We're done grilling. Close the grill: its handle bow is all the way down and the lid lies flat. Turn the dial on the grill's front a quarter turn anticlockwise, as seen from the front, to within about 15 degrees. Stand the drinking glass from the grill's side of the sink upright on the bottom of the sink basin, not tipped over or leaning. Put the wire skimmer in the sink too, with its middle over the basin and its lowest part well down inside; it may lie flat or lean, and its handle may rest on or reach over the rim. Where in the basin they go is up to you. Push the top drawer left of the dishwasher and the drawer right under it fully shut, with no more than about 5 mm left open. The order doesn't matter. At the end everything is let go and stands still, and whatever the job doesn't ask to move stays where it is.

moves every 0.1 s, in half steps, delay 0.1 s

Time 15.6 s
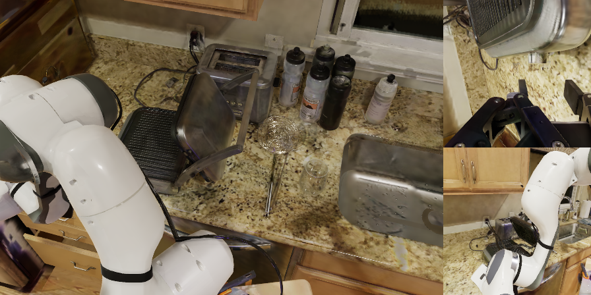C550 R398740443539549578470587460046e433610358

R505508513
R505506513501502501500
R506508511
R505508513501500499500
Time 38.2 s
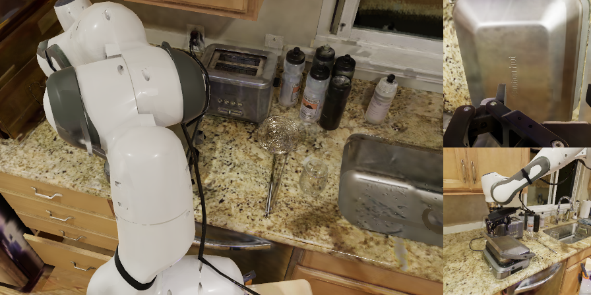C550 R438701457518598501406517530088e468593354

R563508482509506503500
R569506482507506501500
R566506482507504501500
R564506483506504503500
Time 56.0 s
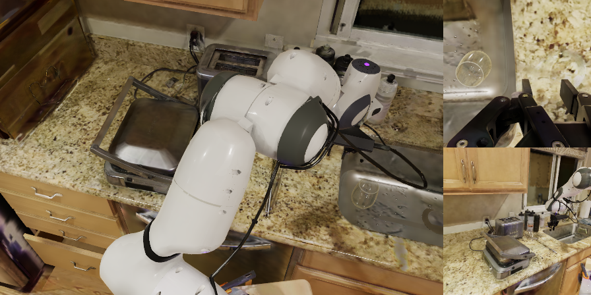C550 R588738443500600502406500534038e516615365

R439504506490496502500
R438504505492496500500
R437502507492496500500
R439502506492494500500
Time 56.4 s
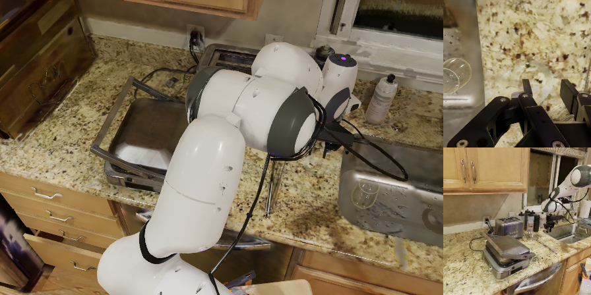C550 R572739445498600495404500529038e510612367

R439502506490494502500
R441502508492496503500
R438502508493496502500
R445502506492496500500
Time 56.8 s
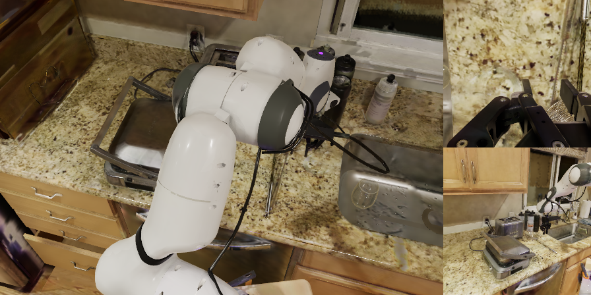C550 R560740447496599490403499525038e505611369

R452502505492496500500
R465502506494496500500
R486500503
R489500500
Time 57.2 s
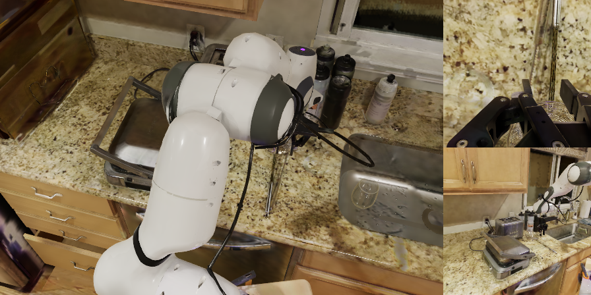C550 R550740448496599486402499522038e502610370

R485500502497500500500
R480500504
R486500503496500499500
R493500502
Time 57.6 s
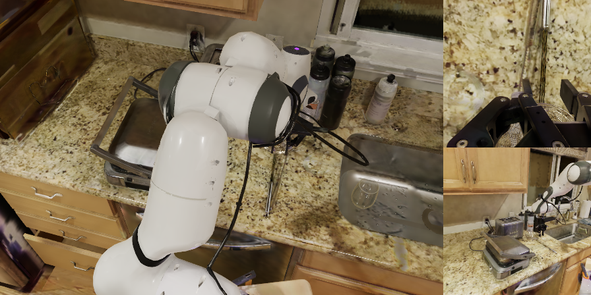C550 R547740449496599485402499521038e501610370

R490500502497500500500
R489500503
R490500502497498500500
R496500502
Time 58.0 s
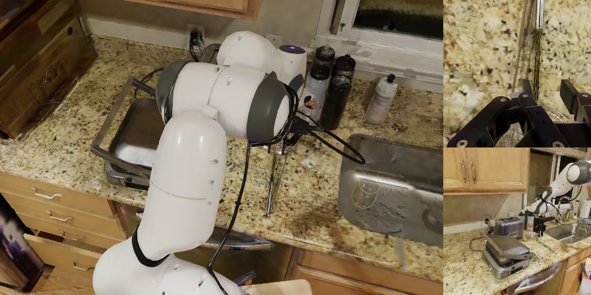C550 R544741449495599484402499520038e500610370

hold
R504498501
R506500500
R504500501
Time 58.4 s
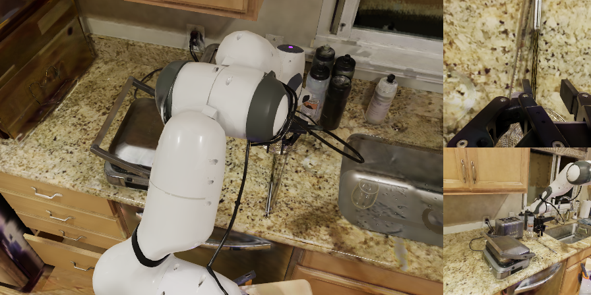C550 R543740449496598483402499520038e500610370

hold
hold
hold
hold
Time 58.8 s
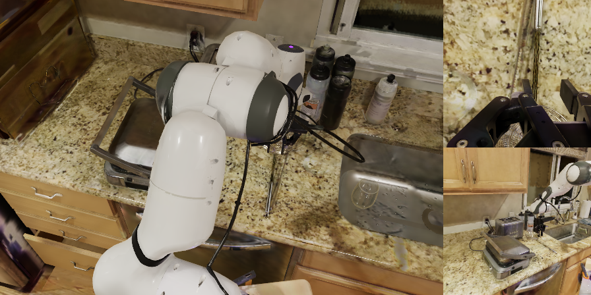C550 R544740449496598483402499520038e500611371

R500524500500502500500
R500548497
R500562500500502500500
R500550503
R500528506503502500500
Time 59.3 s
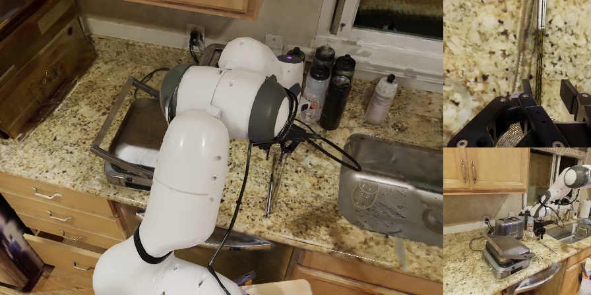C550 R544750448496598482402499521038e501615374

R500522503
R499524501
R500524500
R500518503
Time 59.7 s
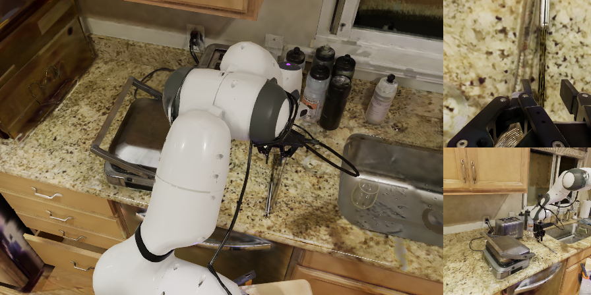C550 R544755449496598483402500522038e502617375

R500514503
R500508503
R500510503
R500512503
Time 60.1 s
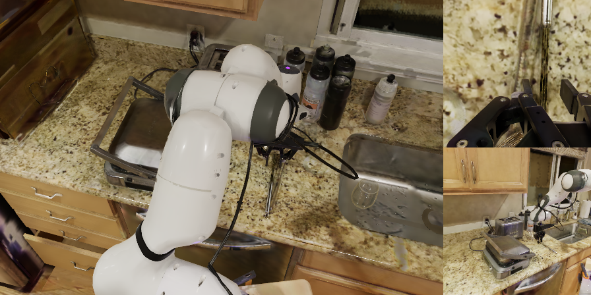C550 R544757449496598483402500522038e502619376

R500514503
R500508503
hold
hold
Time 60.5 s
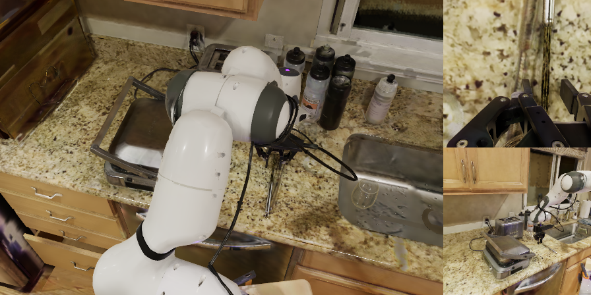C550 R544759449496598483402500522038e502620377

hold
hold
R499500499500500500462
R499500499500500500462
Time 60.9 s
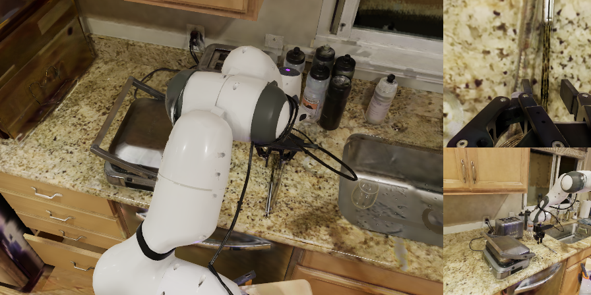C550 R544759449496598483402499522034e502620377

R499500499500500500466
R499500501500500500476
R499500501500500500486
R500500500500500500492
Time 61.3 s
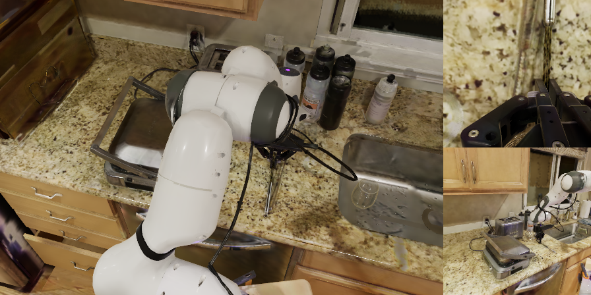C550 R544759449496598483402499522008e502619376

R500500500500500500492
R500500500500500500492
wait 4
R500470500
R500438500
R499414499
R500416497
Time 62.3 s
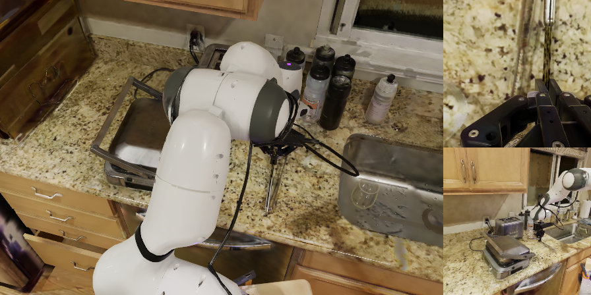C550 R544751449495599484402499522008e501616375

R501460496
R503492497
R503508497
R504502501
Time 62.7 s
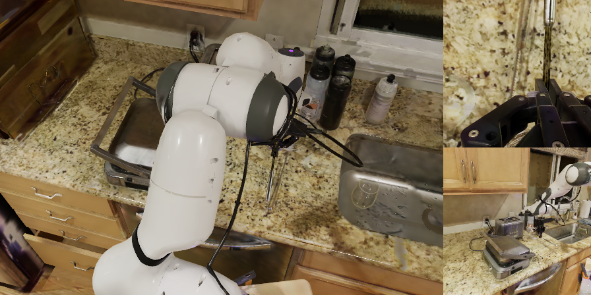C550 R543743449495598483402499522008e500611371

R501498501
R503498500
hold
hold
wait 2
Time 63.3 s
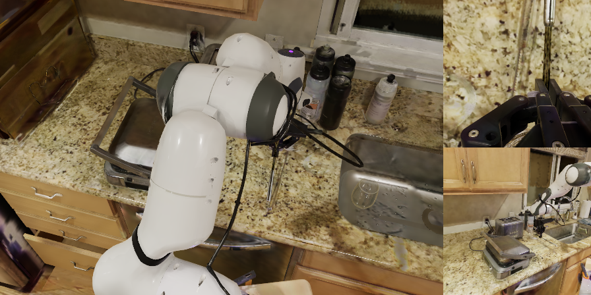C550 R544744449496598483402499522008e500612372

hold
R526498489500490500492
R553500478499478499492
R571500471500472500492
R566502474501472499492
R561504478501472499492
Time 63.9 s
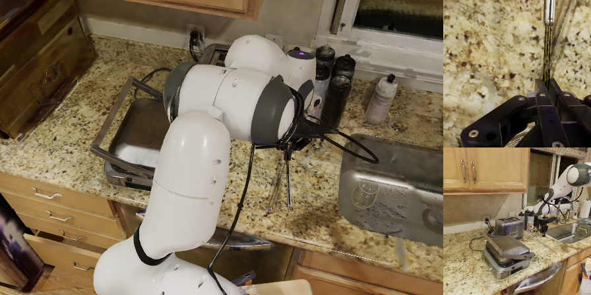C550 R556743444499598482400500503008e504612370

R561504475501472499492
R564504475501474499492
R564504475501474499492
R561504475501472499492
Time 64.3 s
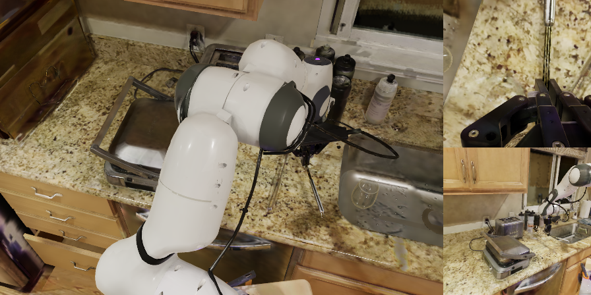C550 R568743439504598483401501486008e507612368

R563504476501472499492
R566502474501472499492
R564504475501472499492
R564504478501472499492
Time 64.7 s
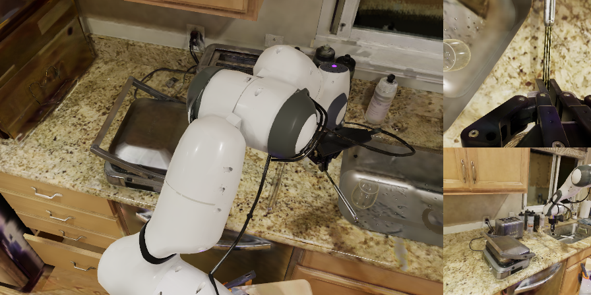C550 R581743433508598484406502466008e512612366

R564504478501474499492
R563504476503474500492
R563504476503472500492
R563504476503472500492
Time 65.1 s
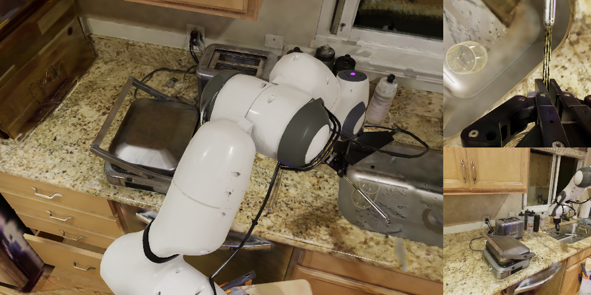C550 R594743428512598487415503448008e517613363

R563504479501472499492
R563504479503472500492
R563504479503472500492
R564504478503472500492
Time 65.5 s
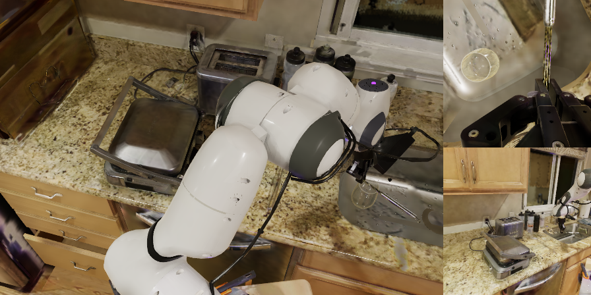C550 R607743422515598490427504431008e523615360

R564504478503472500492
R561504478503474500492
R564504478503474500492
R564504478503472500492
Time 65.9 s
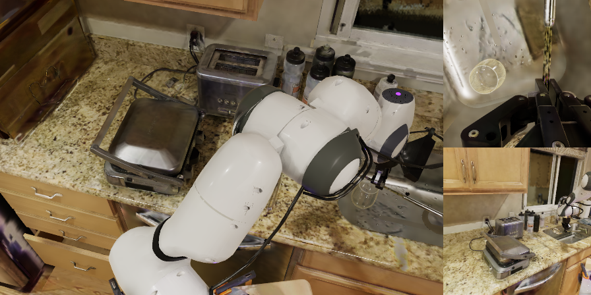C550 R620743417517598494442505418008e530618355

R563504479504472498492
R564510478504470498492
R561516478503468500492
R552536485503476500492
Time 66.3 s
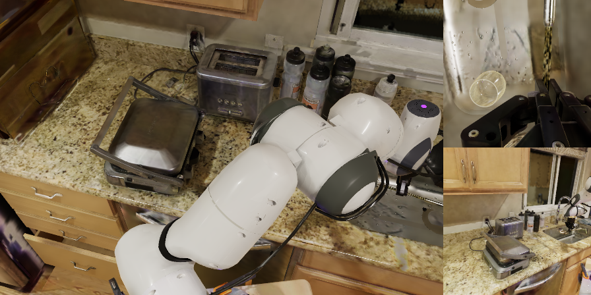C550 R633744411519598499461507408008e536623351

R541552489503486500492
R520566499503494500492
R510570504
R504570504
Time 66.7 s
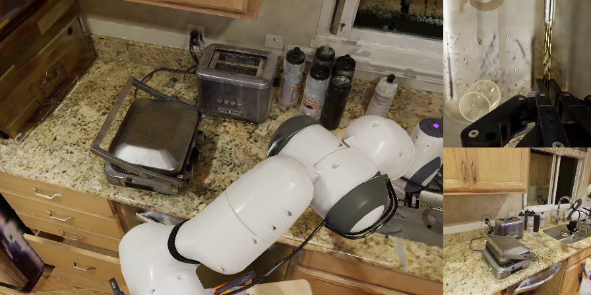C550 R640755408518598502470508405008e542632349

R504570504
R503570503
R503570503
R504568501
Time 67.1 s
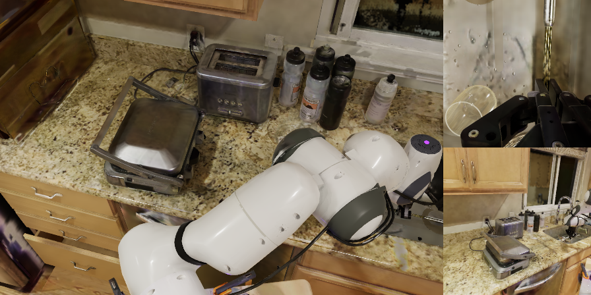C550 R639769409518598502470508405008e545643351

R506570503
R506570503
R504570504
R504570501
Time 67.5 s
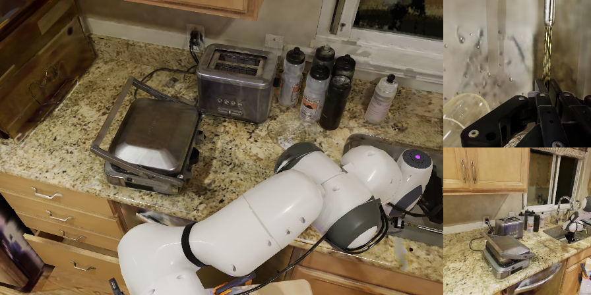C550 R639783409518598502470508405008e547654352

R504570501
R504566501
R504556504
R504542504
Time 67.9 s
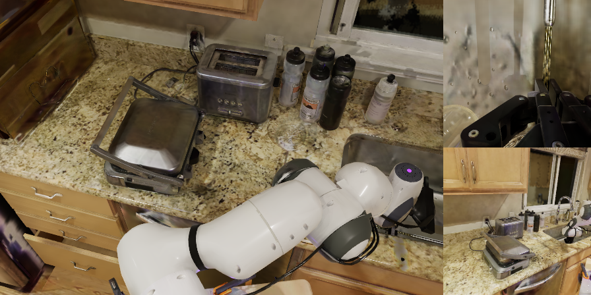C550 R639797409518598502470508405008e547667352

R504532501
R503528500
R501524501
R501520501
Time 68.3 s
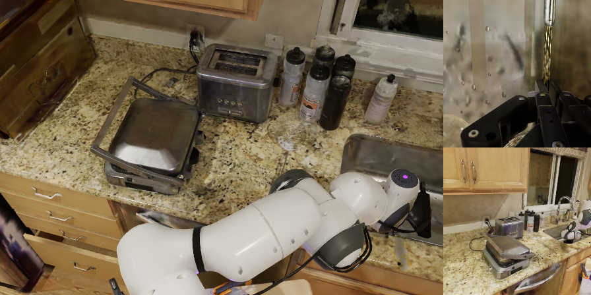C550 R640803409519598502470508405008e546675352

R501516501
R501512501
R500514500
R499514501
